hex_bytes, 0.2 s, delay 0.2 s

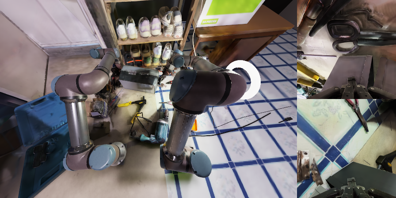R 88 667 536, -46 83 -31, -52 -53 -66, 0. L -307 674 622, 55 69 -48, 47 22 86, 0. Camera 770, -2 88 47, 100 3 0

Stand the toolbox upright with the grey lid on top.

7F880C809800800800FEC7F880380D800800800FFD
